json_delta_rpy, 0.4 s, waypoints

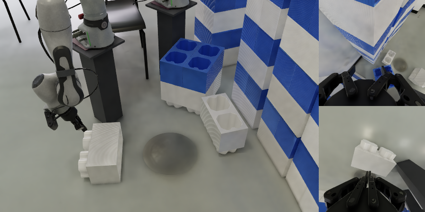R 216 -631 313, 13 31 -94, -93 36 0, 4. L 347 365 951, 49 3 -87, 1 -100 -3, 88. Camera 1208 -1091 1353, -53 52 -67, 72 69 -4

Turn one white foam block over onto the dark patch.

{"right": {"position": {"x": -28.2, "y": -11.2, "z": -54.0}, "rotation": {"roll": 3.9, "pitch": -2.1, "yaw": -9.4}, "grip": 0.21}}
